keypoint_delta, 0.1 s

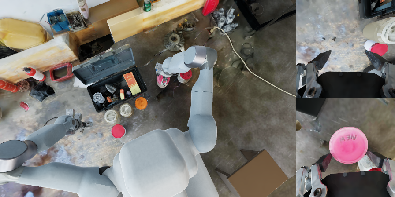R 136 1352 433, 0 100 0, 35 0 94, 97. L -434 1239 60, 0 100 0, 99 0 16, 100. Camera 1476, 0 98 20, 100 0 0

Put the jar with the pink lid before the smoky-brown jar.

R498500492513500524488500477 L500500500504500501496500499
